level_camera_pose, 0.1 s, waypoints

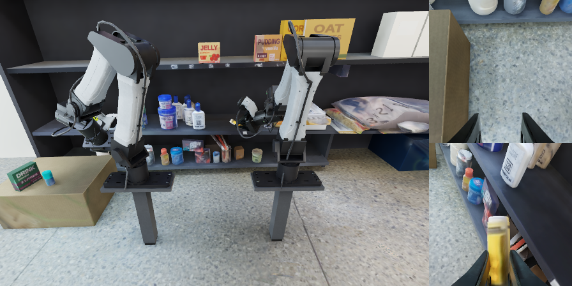R 101 355 852, -73 44 52, 42 -31 85, 16. L -390 402 719, 0 81 58, 100 -1 1, 32. Camera 439, 0 46 89, 100 0 0
R525589463427544552542469585016 L402600430500581558600499501032

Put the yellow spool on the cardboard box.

R515590461420540544528460587009 L409597430506582556600494498032
